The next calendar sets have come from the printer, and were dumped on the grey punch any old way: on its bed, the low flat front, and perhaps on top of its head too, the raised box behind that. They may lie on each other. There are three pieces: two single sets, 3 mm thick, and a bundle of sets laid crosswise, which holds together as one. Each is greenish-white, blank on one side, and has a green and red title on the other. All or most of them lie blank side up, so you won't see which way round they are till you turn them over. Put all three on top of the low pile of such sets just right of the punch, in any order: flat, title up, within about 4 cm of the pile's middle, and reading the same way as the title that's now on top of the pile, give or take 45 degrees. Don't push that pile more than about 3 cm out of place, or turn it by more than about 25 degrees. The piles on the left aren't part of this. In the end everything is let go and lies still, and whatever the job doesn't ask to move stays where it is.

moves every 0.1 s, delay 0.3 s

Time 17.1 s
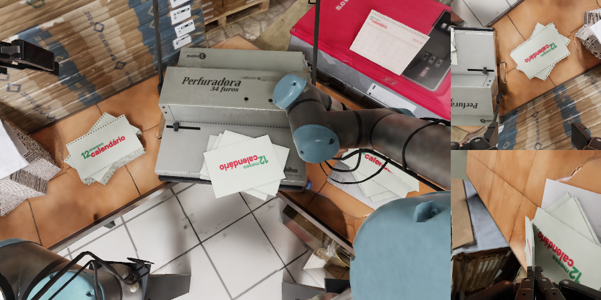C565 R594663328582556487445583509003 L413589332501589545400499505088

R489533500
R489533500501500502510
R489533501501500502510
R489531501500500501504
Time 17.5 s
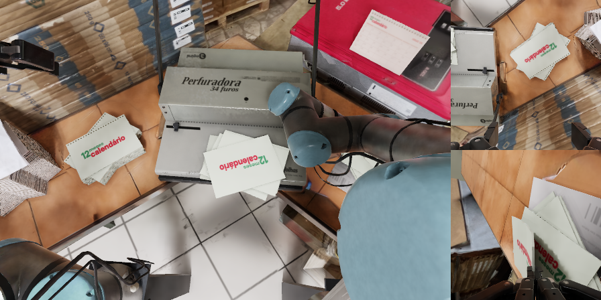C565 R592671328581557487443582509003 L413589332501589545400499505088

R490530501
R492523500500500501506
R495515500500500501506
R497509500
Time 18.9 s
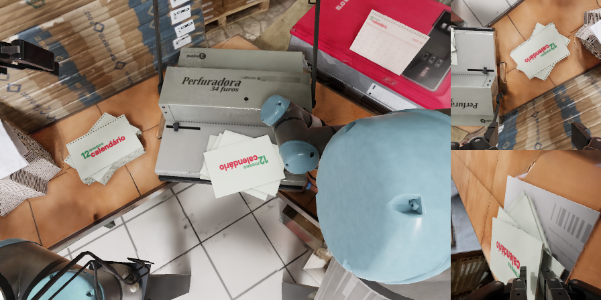C565 R587683329578561488440579509020 L413589332501589545400499505088

R475473501507503511500
R468461489520510507500
R461454477532517504500
R449456466545524504500
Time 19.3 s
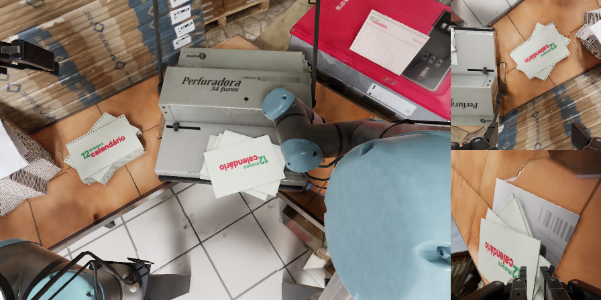C565 R581681329570571489430571512020 L413589332501589545400499505088

R440462458554528505500
R427469456560529509505
R418474456563528512505
R409479457564526518509
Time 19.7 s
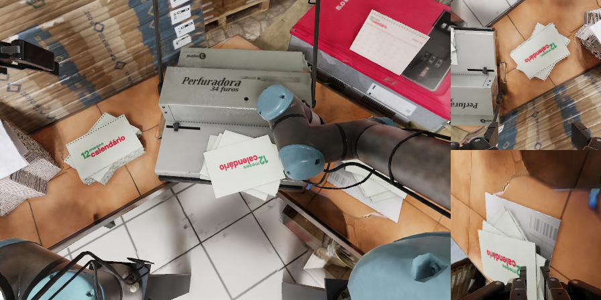C565 R571671324567575500432561541020 L413589332501589545400499505088

R404482458563524522509
R402485458562523527508
R402487458561523531508
R404492458560523535508
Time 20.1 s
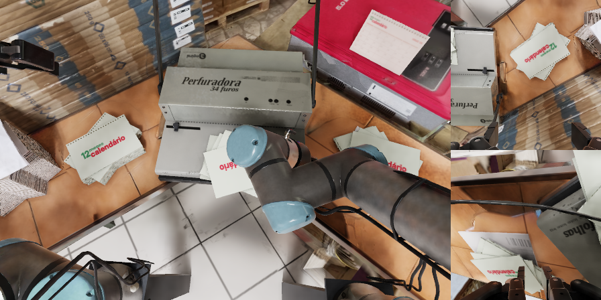C565 R550665314562574525442522578024 L413589332501589545400499505088

R406497458558523539508
R408508459556523542505
R409517459554523546500
R416529463549521546500
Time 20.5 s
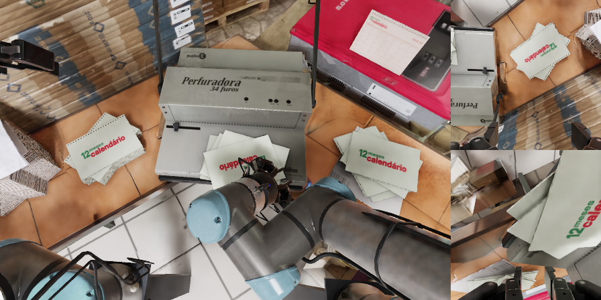C565 R526662304551569552460466585032 L413589332501589545400499505088

R423539467545518546500
R443539480535514538500
R462537492526509529500
R479526499516506518500
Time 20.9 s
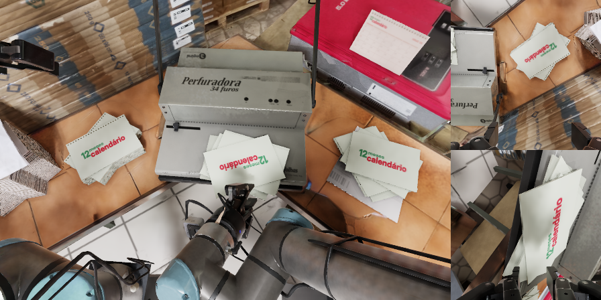C565 R504668295538556573498421562036 L413589332501589545400499505088

R490516502509503511500
R496508502505502505500
R498503502502501503500
hold
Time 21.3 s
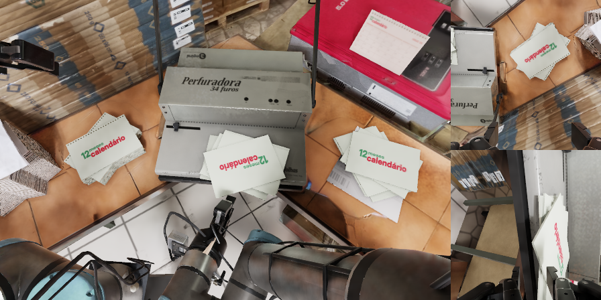C565 R497675293533551580516414548036 L413589332501589545400499505088

hold
hold
hold
hold
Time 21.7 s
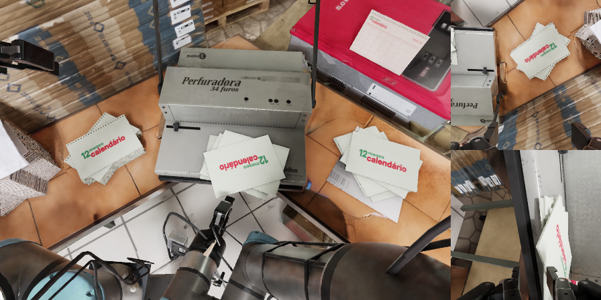C565 R496676294532550580519413546036 L413589332501589545400499505088

R503500507
R506501515
R508501522
R511501526
R512501528
R512501529
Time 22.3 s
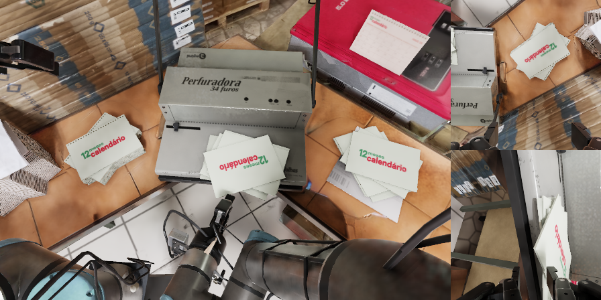C565 R497676296533550580519413546036 L413589332501589545400499505088

R509501522500500499492
R506501515500500499492
R504501508500499499492
R502501504
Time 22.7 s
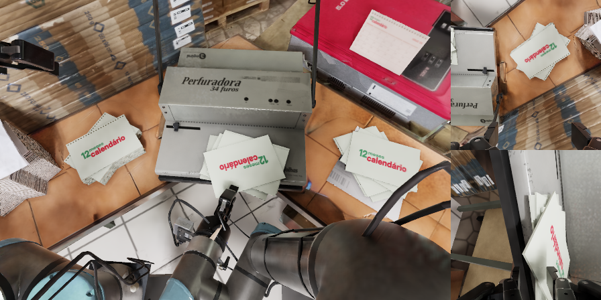C565 R500676303533550580519413546036 L413589332501589545400499505088

R501500502
hold
hold
hold
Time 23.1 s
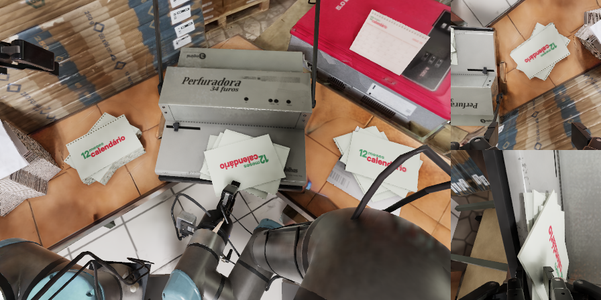C565 R501677305532550580518413546028 L413589332501589545400499505088

hold
hold
hold
R500492500500501501493
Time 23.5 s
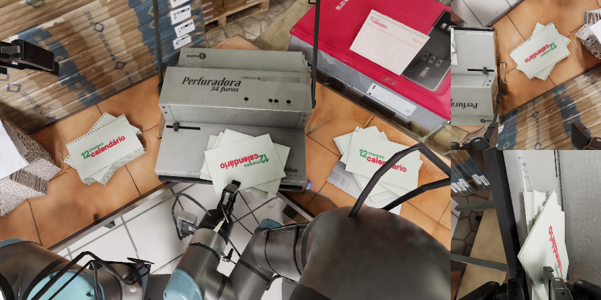C565 R501677305532550580518413546028 L413589332501589545400499505088

R500484500500501501493
R500476501500500501485
R500471502500500500485
R501469503500500500482
R502468504500500500484
R502468506500500500479
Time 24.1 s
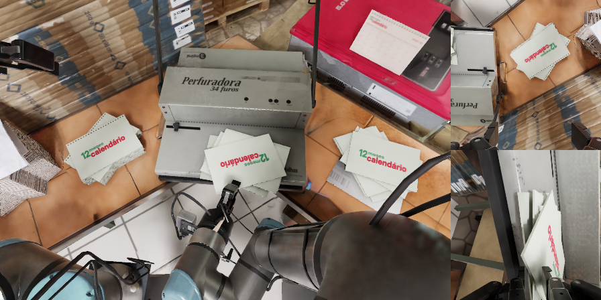C565 R501672305532550580519413546022 L413589332501589545400499505088

R502467507500500500480
R502467508500500500482
R503467509500500500483
R503468510500500500484
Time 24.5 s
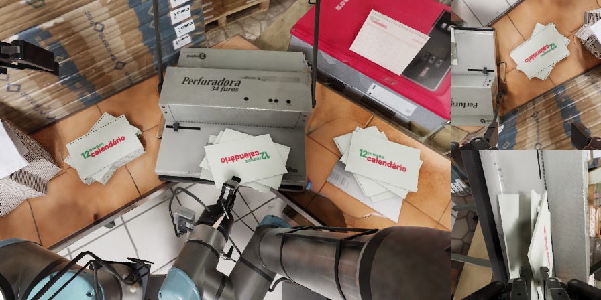C565 R502664306533550580518413546017 L413589332501589545400499505088

R504469511500500500485
R501467506500500500486
R499465500500500500487
R497464494500500501488
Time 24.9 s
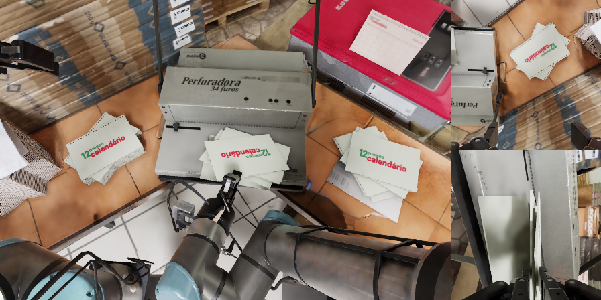C565 R502658308533550580518413547013 L413589332501589545400499505088

R495463490501500501488
R496472491
R497480494
R498488497
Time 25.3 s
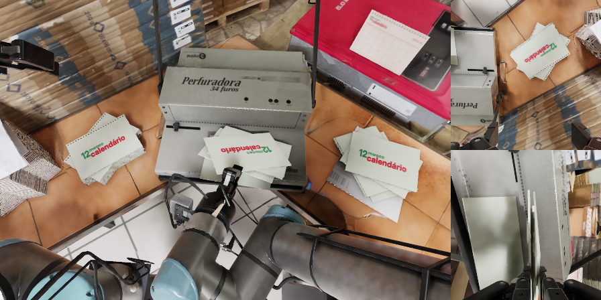C565 R502650308533550580518414547012 L413589332501589545400499505088

R499493499
R499496500
R499497501
R500499501
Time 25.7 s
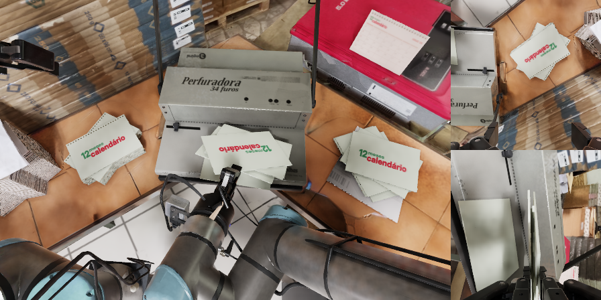C565 R502645306532550580519413546012 L413589332501589545400499505088

hold
hold
hold
hold
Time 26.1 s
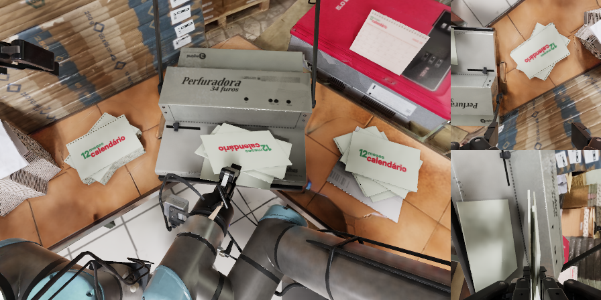C565 R501645306532550581519413546012 L413589332501589545400499505088

hold
hold
hold
hold
hold
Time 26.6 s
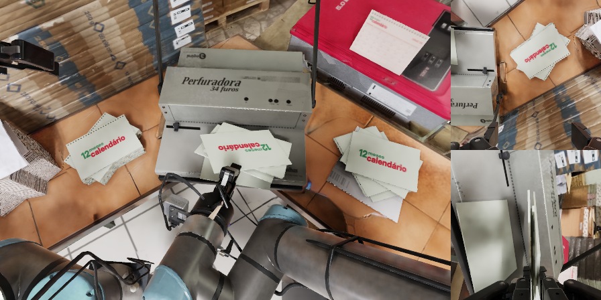C565 R502645306532550581519413546012 L413589332501589545400499505088

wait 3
R508496498499505503490
R517493496498511506490
R538490494497524512490
R556488493496535517490
R576492494495549519490
R590496495494559519490
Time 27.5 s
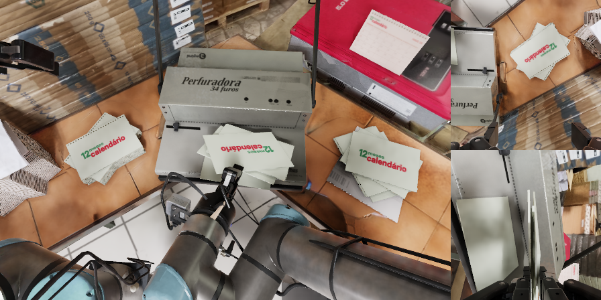C565 R504644305535552578524414546012 L413589332501589545400499505088

R596502497493567516490
R597506498493572514490
R593509500492574511490
R589511501491575508490
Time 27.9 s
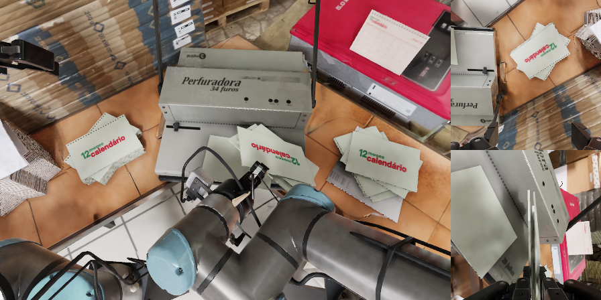C565 R526644305557564551557424531012 L413589332501589545400499505088

R583512504491576506490
R578512506491576505490
R574511508491576503490
R570510510490576503490
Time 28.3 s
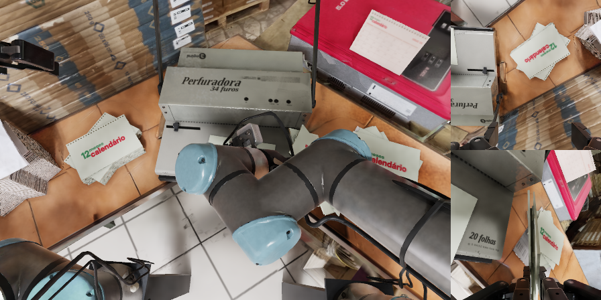C565 R545647305570571511571430500012 L413589332501589545400499505088

R567510512490576502490
R565510514489576502490
R563511517489576502490
R562512519488576502490
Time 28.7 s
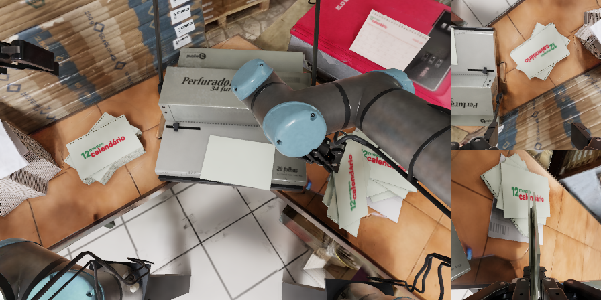C565 R563650307559572463561430462012 L413589332501589545400499505088

R561513521487575502490
R561513523486575503490
R560513525485575504490
R560514527484575505490
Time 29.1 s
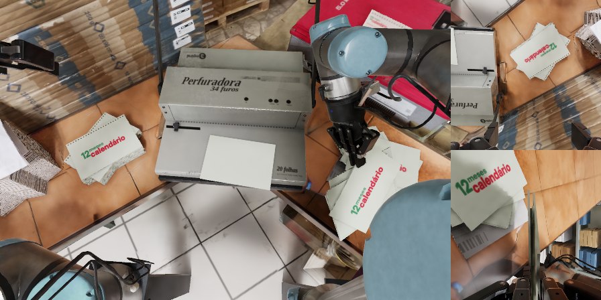C565 R578652310521567429529426439012 L413589332501589545400499505088

R562514530482574506490
R564514533481574507490
R570516535480573508490
R575517537479573510490
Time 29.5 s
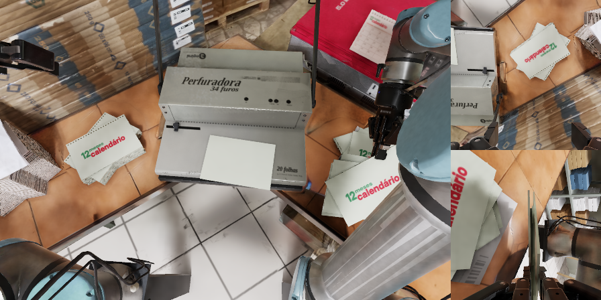C565 R592656316471557423493419442012 L413589332501589545400499505088

R576522535480567511490
R576527532481561511490
R559533523486545509490
R541537515490530506490
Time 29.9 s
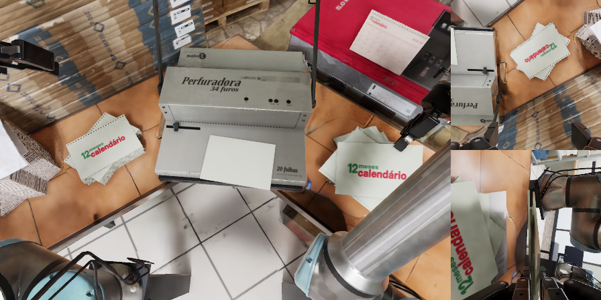C565 R610660325422540452470409472012 L413589332501589545400499505088

R525537509495517502514
R514535505498509498500
R508532503501504494514
R505530502502502491514
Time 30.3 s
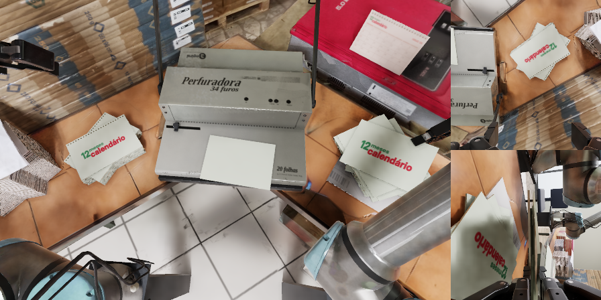C565 R621669330409532474469405490012 L413589332501589545400499505088

R504528501503501488500
R503527501503500487500
R503519501503500489500
R502513501502500493500
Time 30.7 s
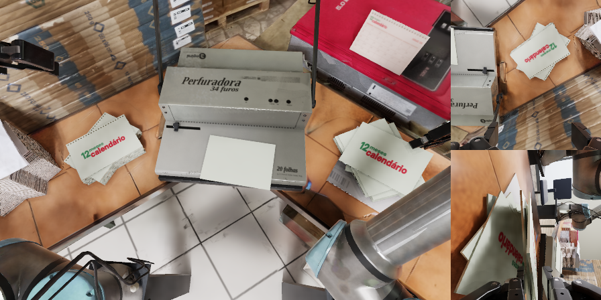C565 R623676330410538477463408490026 L413589332501589545400499505088

R501507500501500496500
R501503500
hold
hold
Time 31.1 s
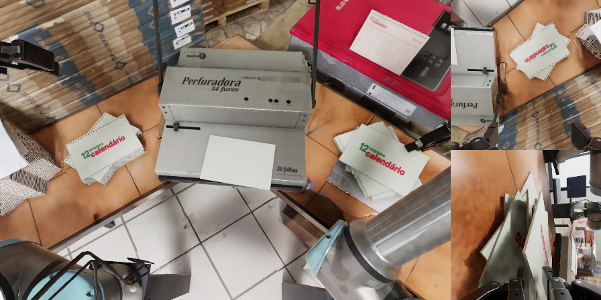C565 R623680331413545478457410489026 L413589332501589545400499505088

hold
R510499503501500496500
R519498506502500493500
R530498508503500490500
